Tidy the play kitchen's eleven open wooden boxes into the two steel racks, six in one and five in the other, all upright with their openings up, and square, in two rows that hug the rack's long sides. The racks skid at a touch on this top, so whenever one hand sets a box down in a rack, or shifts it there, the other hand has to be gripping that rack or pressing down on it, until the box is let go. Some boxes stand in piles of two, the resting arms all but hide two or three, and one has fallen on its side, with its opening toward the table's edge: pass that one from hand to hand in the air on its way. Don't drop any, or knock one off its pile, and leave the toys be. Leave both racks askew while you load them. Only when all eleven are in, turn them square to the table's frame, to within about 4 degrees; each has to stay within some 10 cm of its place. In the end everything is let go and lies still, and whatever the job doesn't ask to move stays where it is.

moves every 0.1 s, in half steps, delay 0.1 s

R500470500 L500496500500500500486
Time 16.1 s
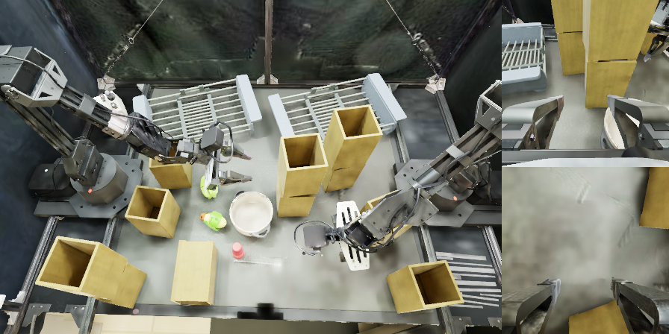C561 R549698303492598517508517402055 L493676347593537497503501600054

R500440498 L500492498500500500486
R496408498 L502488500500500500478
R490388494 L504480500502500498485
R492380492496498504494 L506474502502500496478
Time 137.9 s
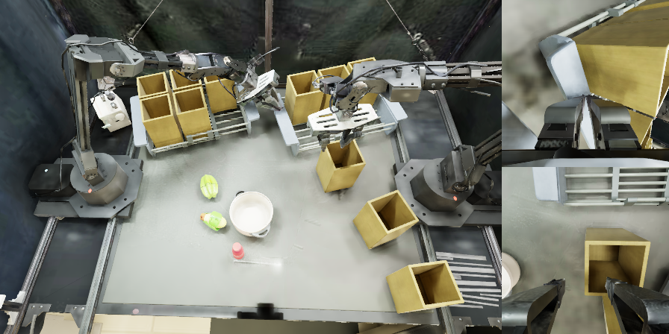C561 R545667352498600500402498480044 L517686405572569493431572511000

R500514496 L482538495498502508506
R500512498 L480540495498502510505
R502510498 L482538495498502508505
R500510498 L482538495498502508505
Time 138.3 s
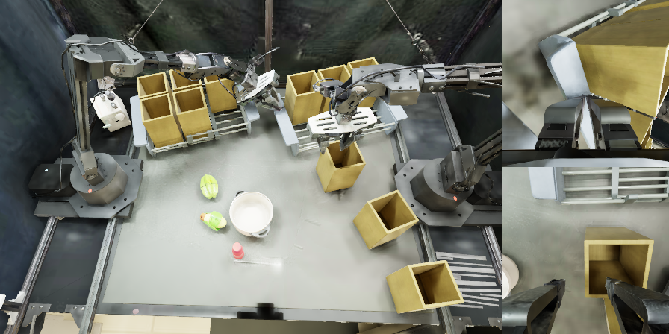C561 R545668352498600500402498480044 L517686405572569493432572511000

R500508498 L480540495498502510505
R500506500 L482538495498502510505
L480540495498502510505
L480540495498502510506
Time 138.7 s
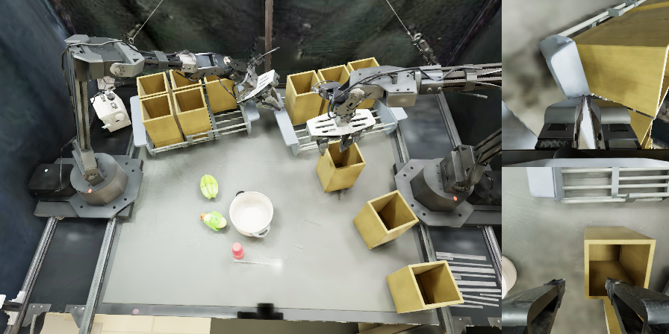C561 R545669352499600500402499480044 L517686405572569493431572510000

L482540495498502510506
L482538493498502508505
R500524500 L482536495500504508505
R500546500 L482538495498502508505
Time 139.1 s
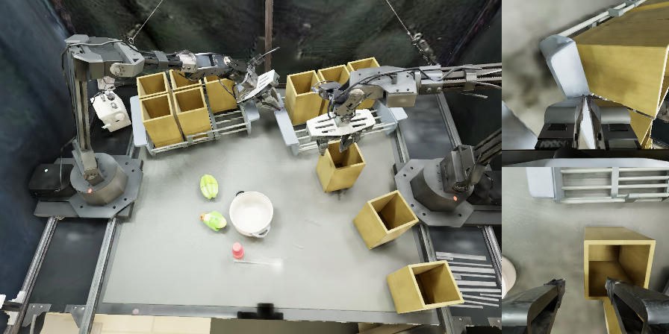C561 R545671352499600501402499480044 L517686405572569493432572511000

R500560500500500500490 L482538495498502508506
R500562500500500500490 L482536495498502508506
R500558500500500500485 L480540495498502510505
R500552502500500500490 L482538495498502510505
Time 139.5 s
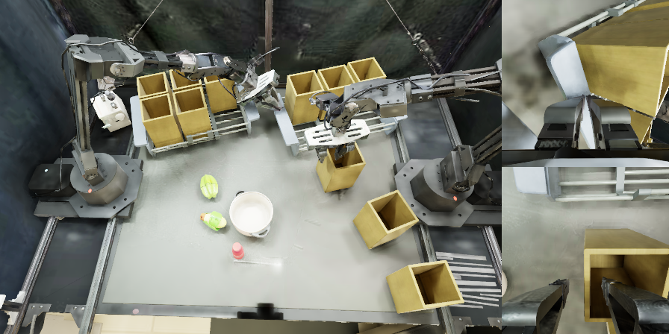C561 R545682352499600501402499480028 L517686405572569493432572511000

R502532502500500500495 L480540495498502510505
R500514502 L482536495498502508505
R502504502 L482538495498502508505
L480540495498502510506
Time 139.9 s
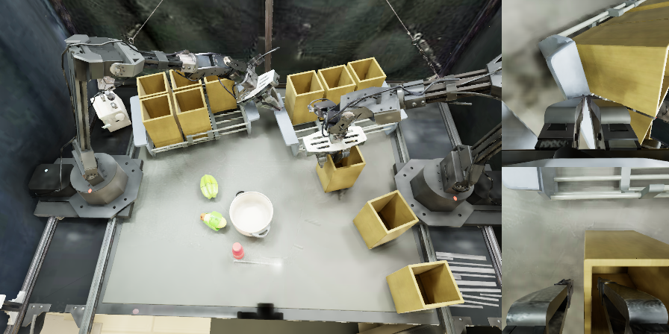C561 R545685352499600501402499480025 L517686405572569493432572511000

R500500502500502500475 L482538495498502510506
R502500502500500500475 L482538495498502510505
R500498502500500500489 L480540495498502510505
R500498502500500500495 L482538495498502508506
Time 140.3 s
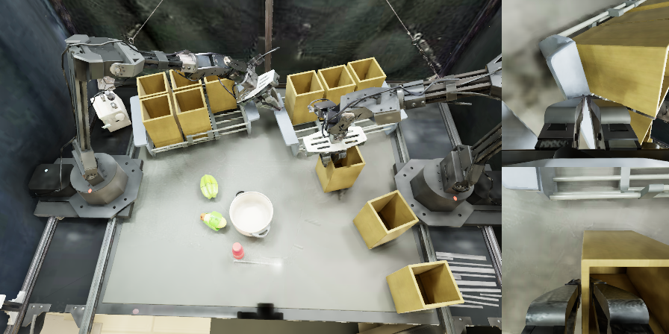C561 R545685352499600501402500480006 L517686405572569493431572510000

R500500502500502500495 L482540495498502508506
R500498502500502500495 L482540495498502508505
R498466500 L480540493498502510505
R498434500 L480540495498502510505
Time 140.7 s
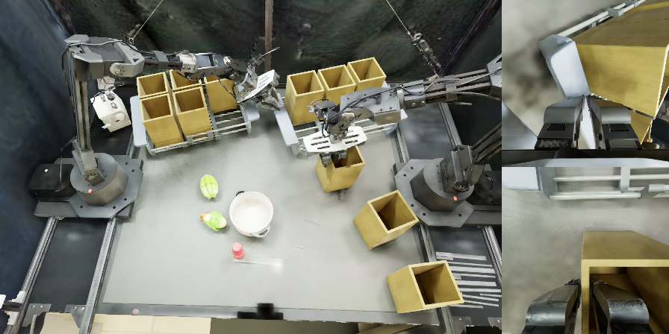C561 R546684352501600500402501480006 L517686405572569493432572510000

R494388502 L482540495498502510505
R492358502500500506495 L480540493498502510505
R494342504500500506495 L482538495498504510505
R496340506 L482538495498502510505
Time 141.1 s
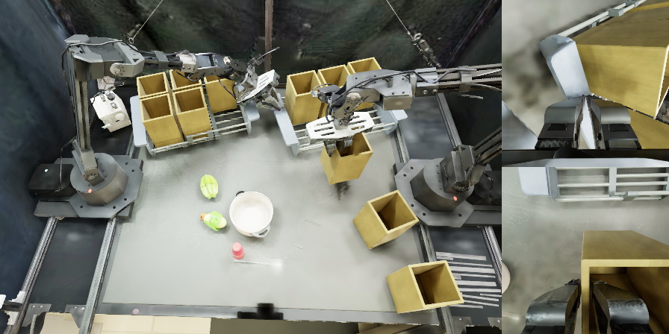C561 R546665352502600500402502480006 L517686405572569493431572511000

R507342520 L482540495498502508505
R519344531 L482538495498502508506
R539364562500500506495 L482538495498502508506
R556386583 L480540495498502510505
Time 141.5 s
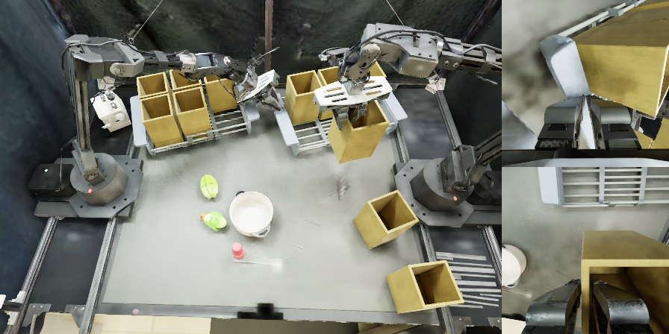C561 R549641357502600500402502479006 L517686405572569493432572510000

R573424607 L482538495498502510505
R582450616502500504495 L480540495498502510505
R582486618 L482540495498502508505
R580512616504500506495 L482538495498502508505
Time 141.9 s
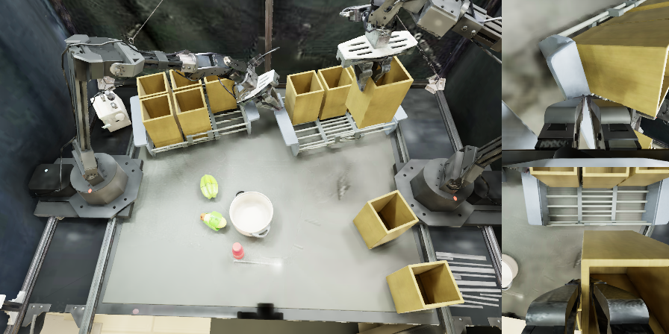C561 R564633379501600499403501477006 L517686405572569493431572510000

R571554599 L480538497498502508506
R560586585 L482538495498502510506
R541608562 L482538495500502508505
R528618547 L482538495498502510505
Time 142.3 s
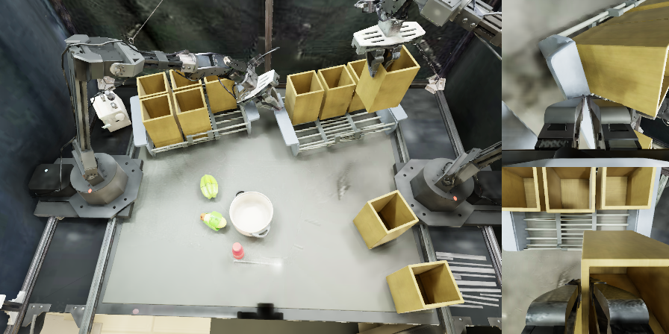C561 R573646392500600500402500478006 L517686405572569493432572510000

R517604531 L482540495498502510505
R509586522 L482540493498502510505
R505548512 L482540495498502508505
R500522506 L482540493498504510505
